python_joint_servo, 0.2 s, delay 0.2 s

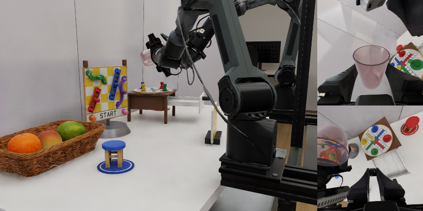R joints 14 82 -61 9 40 21, 353 -187 235, 48 27 -84, -8 -93 -35, 17. L joints -39 122 -74 13 -46 55, 439 -105 275, 66 -75 5, -29 -31 -91, 66. Camera -123 877 282, 48 -86 -18, -87 -49 0
right.servo_j([0.251, 1.430, -1.063, 0.154, 0.696, 0.365])
right.gripper.move(0.017)
left.servo_j([-0.684, 2.129, -1.297, 0.236, -0.800, 0.958])
left.gripper.move(0.066)

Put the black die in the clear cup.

right.servo_j([0.349, 1.380, -1.134, 0.106, 0.663, 0.827])
right.gripper.move(0.013)
left.gripper.move(0.061)
